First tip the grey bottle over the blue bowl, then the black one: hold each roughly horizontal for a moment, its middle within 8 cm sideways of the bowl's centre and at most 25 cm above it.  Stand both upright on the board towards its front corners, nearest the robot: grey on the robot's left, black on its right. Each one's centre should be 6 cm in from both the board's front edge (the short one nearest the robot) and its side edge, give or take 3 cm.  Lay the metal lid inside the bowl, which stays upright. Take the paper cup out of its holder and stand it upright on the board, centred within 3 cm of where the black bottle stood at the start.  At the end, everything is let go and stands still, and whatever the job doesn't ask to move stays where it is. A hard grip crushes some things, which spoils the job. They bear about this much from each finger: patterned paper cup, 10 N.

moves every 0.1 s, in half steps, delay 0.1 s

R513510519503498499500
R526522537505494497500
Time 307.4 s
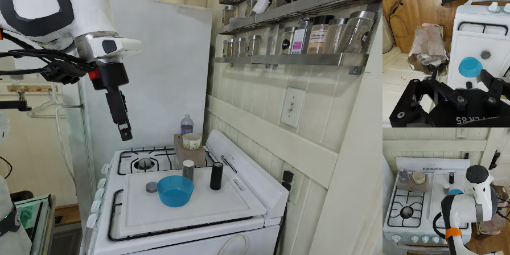C518 R468545356527596493470515594087e335480325

R548542574510490495500
R567560600513486493500
R582574622516484495500
R591582633516484495500
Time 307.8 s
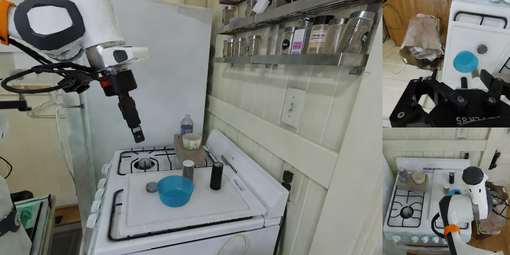C518 R474550365532595499465512593087e340476325

R595584638516484495500
R597586639516484496500
R595584632516486496500
R596580624515486498500
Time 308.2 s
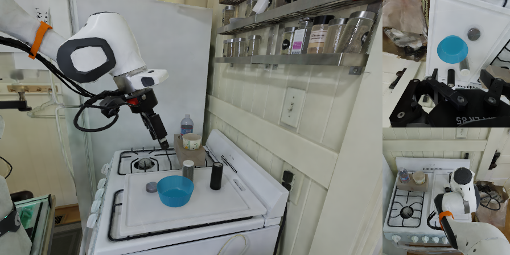C518 R485562383536593511456506590087e359467329

R586576602513486498500
R580572581511486499500
R565558554507490498500
R552546535504492499500
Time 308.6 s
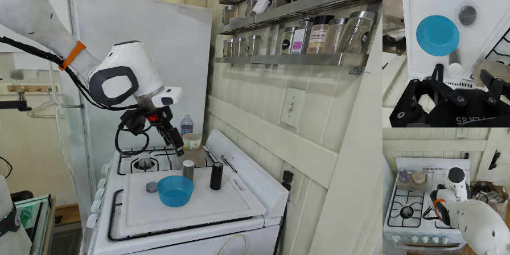C518 R494573398536591519451501587087e378462337

R538526520
R527512515
R522500511
R519496508
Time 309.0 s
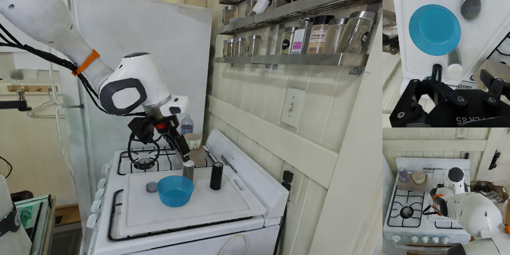C518 R498578400535591521450500586087e386462341

R517496507
R515498507
R513498506
R509500505
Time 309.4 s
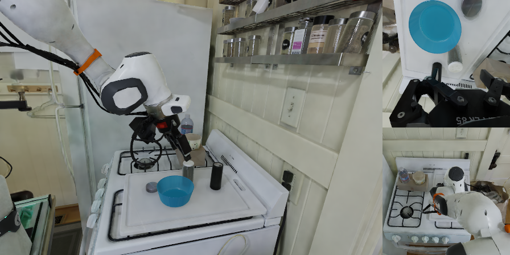C518 R499577401536591522449500586087e387462341

R505502504
hold
hold
hold
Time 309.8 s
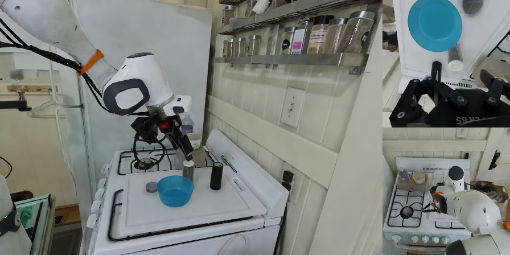C518 R500578401536591522448500586087e388462342

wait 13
R506516502
R511532505
R520554510
R525574514
R529582515
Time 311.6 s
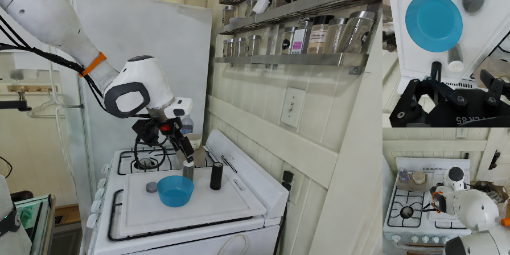C518 R501580402536590523449499586087e391463344

R531580516
R531564516
R529550513
R524532511
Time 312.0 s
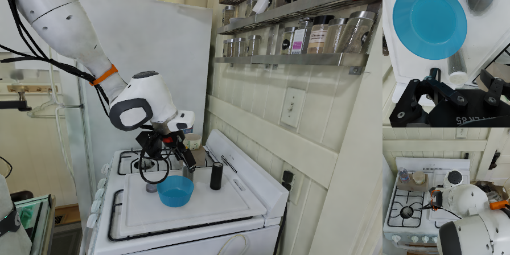C518 R503589403536591522449499586087e399464349

R519520508
R512512508498500499460
R508508507498500499460
R506508506498500499460
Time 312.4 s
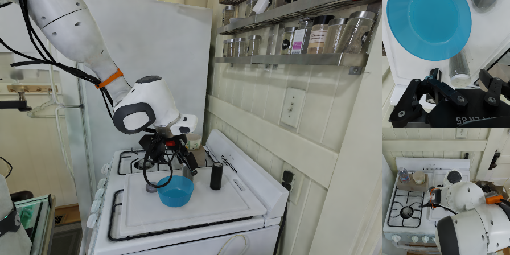C518 R505592404536591522449499586079e402465352

R507508504498500499460
R508508502500500500460
R506506502500502500460
R504504501500502500460
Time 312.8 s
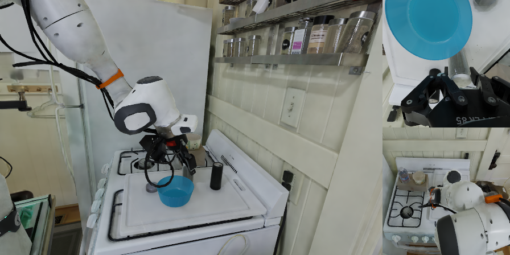C518 R506593405536591522448500586045e403465352

R500504500500502500460
R498504499500500500460
R498504499500500500460
R498504499
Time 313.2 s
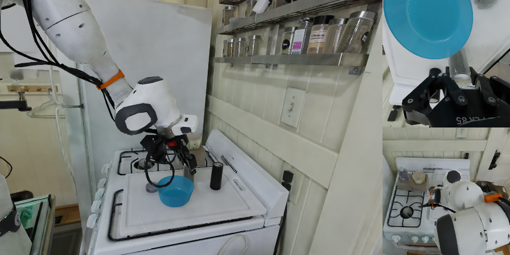C518 R506593405537591522449500586042e403465352

R496504499
R496504499
R496504499
R499478502
R500452506
R501412509499502504490
R500372508498506508490
R486368490491518522490
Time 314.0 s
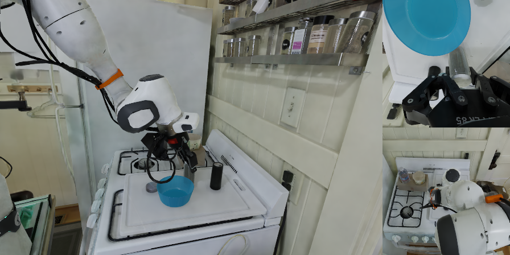C518 R507590406536591521449500586042e402465351

R475380467484528533490
R465414445478538544490
R463442436477542547490
R463462438480544550490
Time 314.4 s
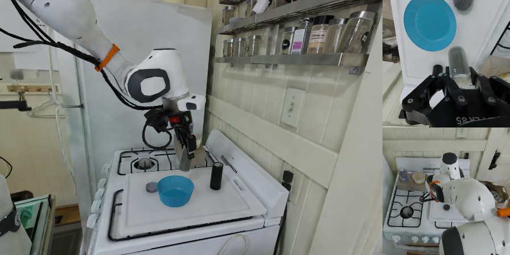C518 R504578405524596512458499591042e396463346

R464472441482544553490
R468478448485544554490
R472480456489544557490
R477482466494544559490
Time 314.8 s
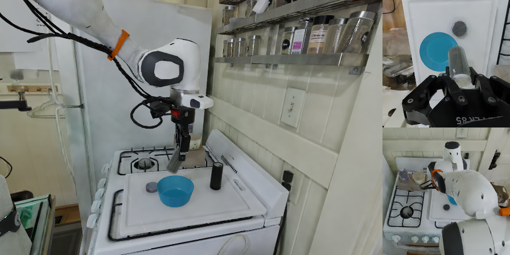C518 R496575394495600499482500598042e399464347

R482480471496544560490
R486480477500544561490
R489478482503544559490
R491478489506544561490
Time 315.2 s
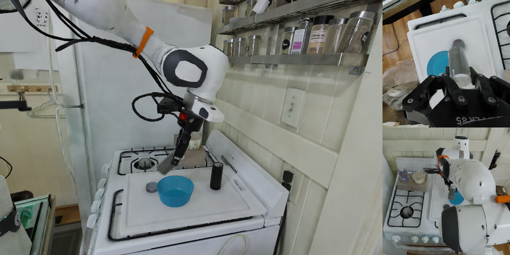C518 R492576389470595500501500600042e408466351

R494476494511544560490
R496476499515544559490
R498474499517544560490
R497470501520542558490
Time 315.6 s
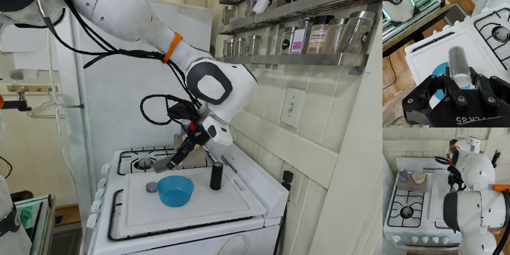C518 R490578387442580516527500596042e422473354

R499468502522542557490
R499466502525540554490
R502464501528538551490
R502460501525532541490
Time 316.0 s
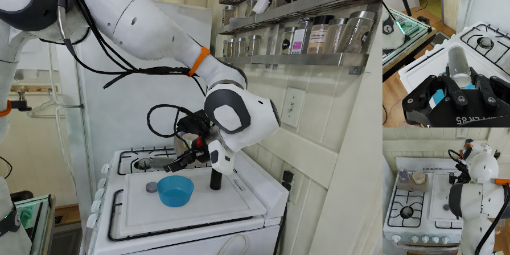C518 R488579387429559538547501588042e434480352

R504458501522524532490
R503454505515514519490
R502450507509506511490
R501448509506502506490
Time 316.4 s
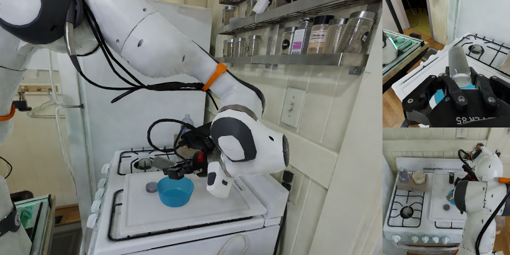C518 R488581386427546551557501582042e439485349

R501448509505502506490
R501450509505502506490
R500452506505502506490
R501458504
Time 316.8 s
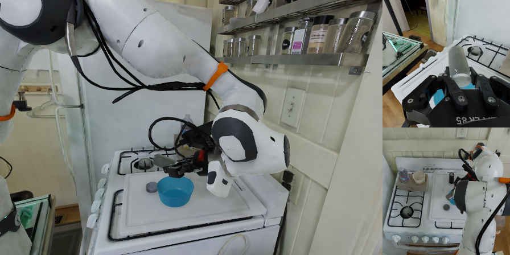C518 R489579386427544552558501581042e440485349

R500470500
R499482497
R496490499
R496498499
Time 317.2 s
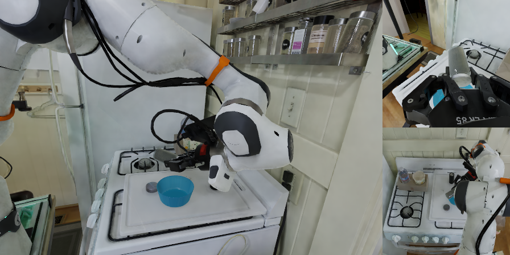C518 R489575387426542553558501581042e439485349

R495502503
R495502503
R495502503
R495502503
R496502501
hold
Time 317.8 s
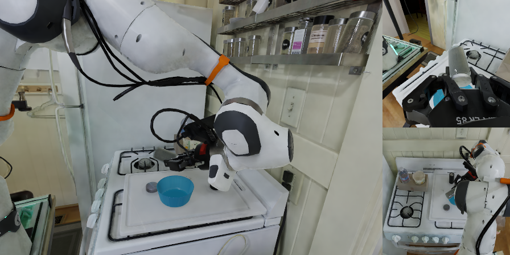C518 R489574387426542553558501581042e439484349

hold
hold
hold
hold
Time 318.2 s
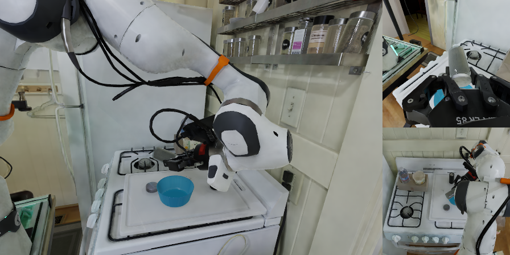C518 R488574387426541553559501581042e439484348

R502504501
R502504501
R502504501
R502504501
hold
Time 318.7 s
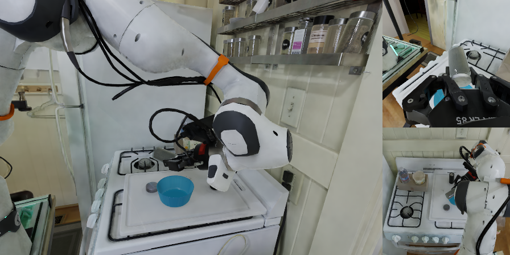C518 R488574387426542553559501581042e439484348

hold
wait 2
R497500503491500487490
R492500506481500473490
R485496508469500459490
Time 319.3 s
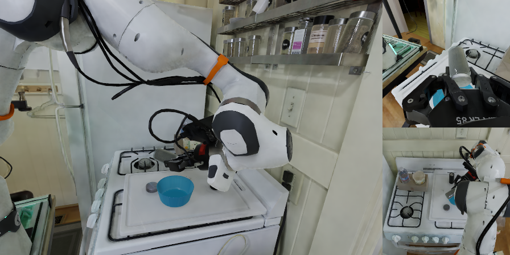C518 R489575387428545553560500580042e437483349

R472490508461500450490
R466486508456500447490
R460484507456500445490
R457488504456502445490
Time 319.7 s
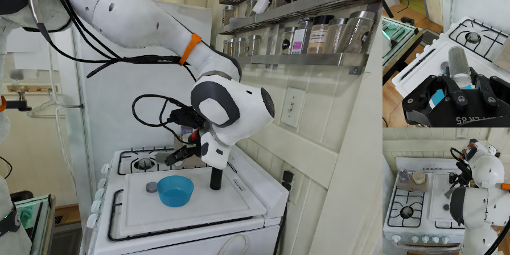C518 R490575389440566546561500579042e426474349

R456494501456502445490
R453498504456502445490
R450500507456500445490
R446500513456500445490
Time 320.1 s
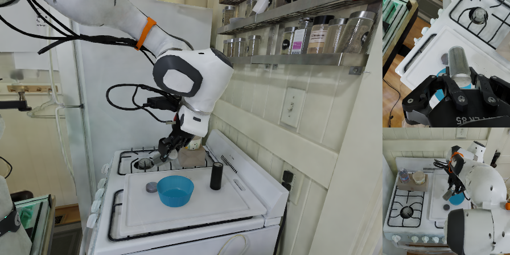C518 R486574392466590526563501578042e402465346

R442500518457500443490
R439502523457500443490
R433504527456500445490
R429508533458500445490
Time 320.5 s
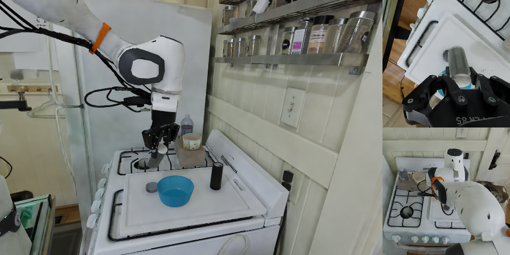C518 R478575396494600504564501577042e385462342

R428512536458500445490
R435534534462500448490
R441554534462500453490
R466568523475498467490
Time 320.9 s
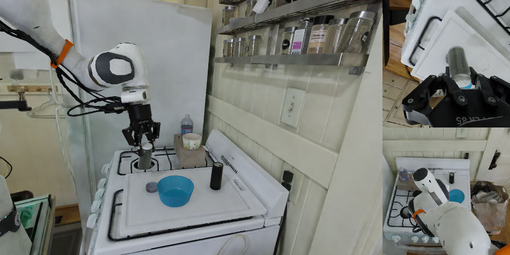C518 R466578402521596481566501575042e374463342

R487574515483498480490
R508564507492498493490
R519554506
R520544508
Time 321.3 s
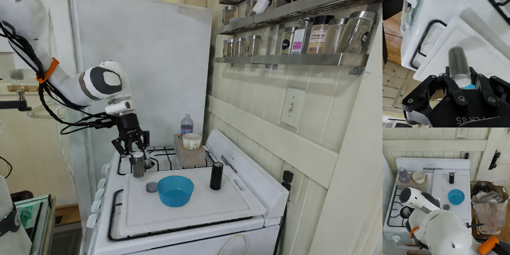C518 R460588403532591473567499574042e374463345

R517538512
R515526513497494501490
R513516512497494501490
R513508512497494501490
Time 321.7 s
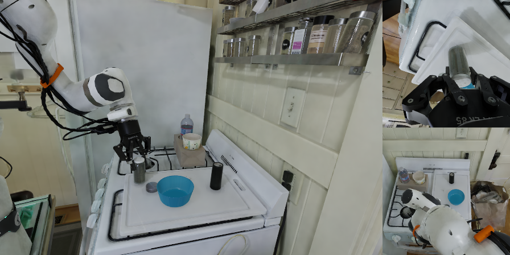C518 R461592403532591472567499574042e378463348

R513504512498494499490
R513504512498494499490
R514504510497494501490
R512504510
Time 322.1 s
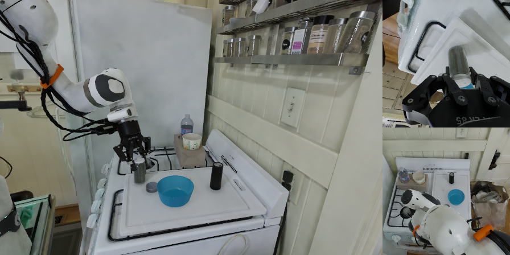C518 R461593403532590472567499575042e379463348

R510504509
R508504507
R503504503
hold
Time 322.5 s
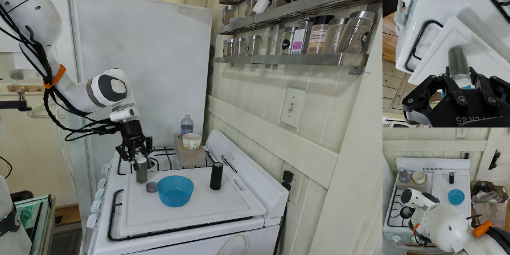C518 R463593405533590472566499575042e380463349

R497504497
R497504495
R495504494
R495504494
R495504494
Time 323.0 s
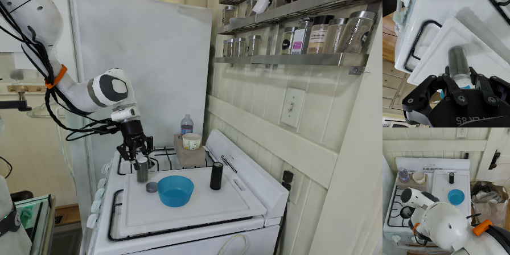C518 R463593405533590473566499576042e381463349

R495504494
R495504494
R495504494
R495504494499500502528
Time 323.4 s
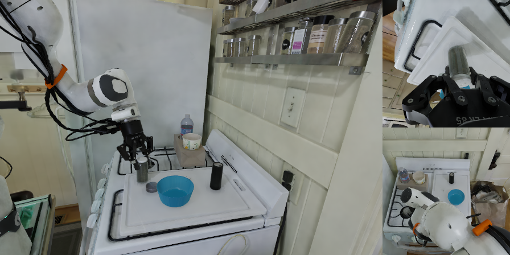C518 R463593405533590473565500576042e381463349

R495504494499500502528
R495504494500502500528
R499500497500502500521
R502492501503502499512
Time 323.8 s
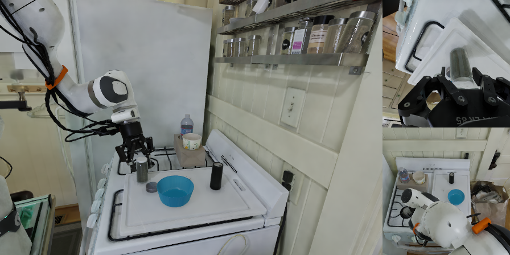C518 R463595404531591472565501576062e382463350

R504488501
R504488501
R501488503
R501488504
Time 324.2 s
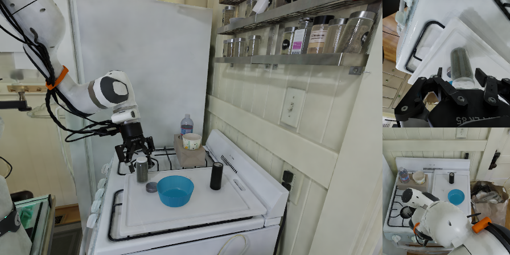C518 R463595404531591472565502576070e382463350

R499492504
R499496502
hold
R496502501
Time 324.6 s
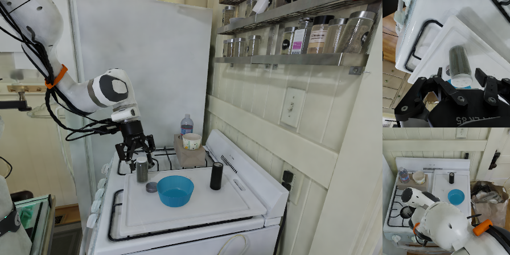C518 R463593404532591472566500575070e381463349

R492476504503502503517
R487450507506506508517
R498410506516512517514
R511376504520518523505
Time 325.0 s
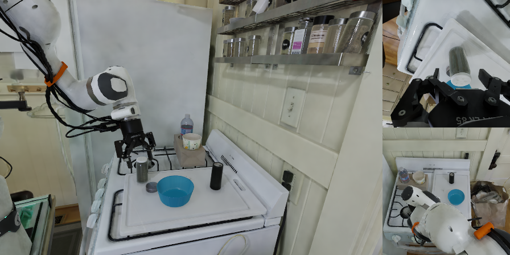C518 R462590405528593475568500574084e379463348

R562394490530526530500
R601426477537530535500
R637468463543534538500
R660500455544534541500
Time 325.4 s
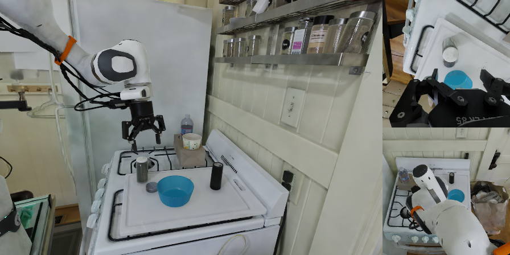C518 R470574404513599490577497563087e376463342

R674516457544536541500
R681524464546536539500
R683524469548534536500
R685524471548534534500
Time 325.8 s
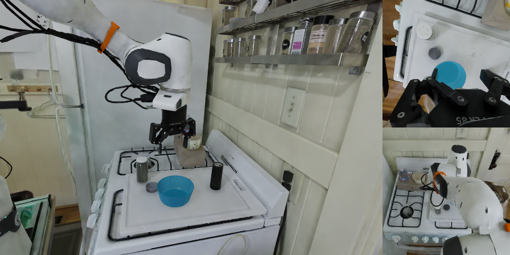C518 R493573396496599516589496546087e392463344

R680524474549532530500
R675524476551530526500
R652536488549528524500
R630544500546526520500
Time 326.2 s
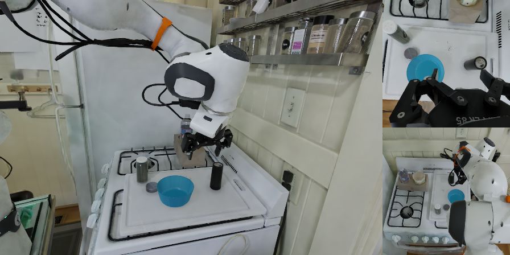C518 R517573391491589545596497527087e413468347

R588550514535520515500
R553550525526512512500
R526536523514506509500
R513522519508502509500
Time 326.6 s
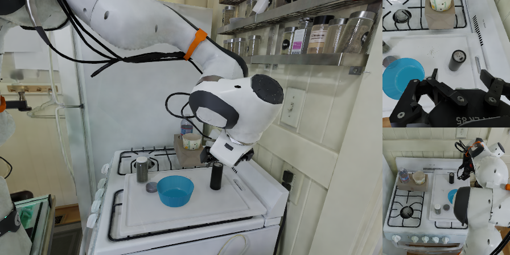C518 R530578391492579561599497516087e426474347

R508510509504500508500
R507508504
R506508502
R504512501500500506500
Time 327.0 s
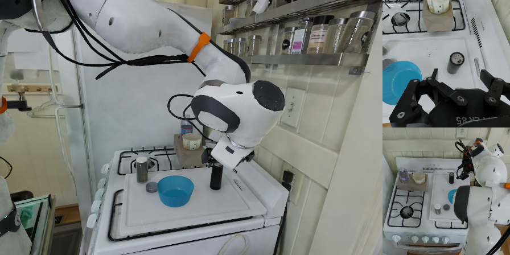C518 R531580393492577563599498515087e428476347

R504512499
R503510499
R502506501
hold
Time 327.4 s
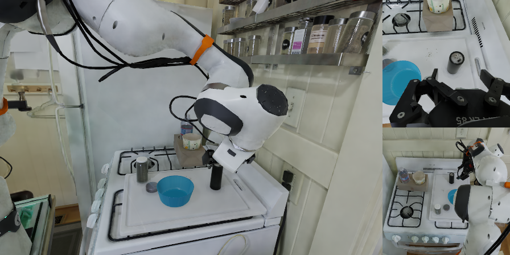C518 R531581393491576564599499515087e430477347

hold
hold
R497498497
R495500496
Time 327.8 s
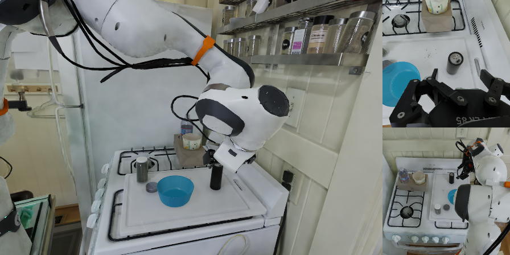C518 R532581394490576564599500515087e430477347

R495500496
R497500497
R496498499
hold
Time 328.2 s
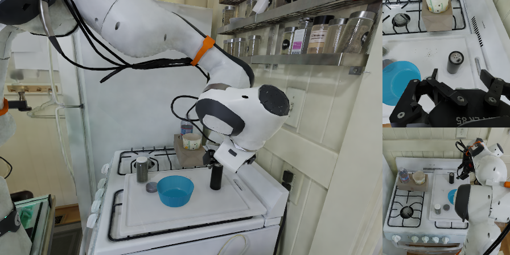C518 R532581393490577563599500515087e430477347

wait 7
R496502499
R496502499
R496502499
hold
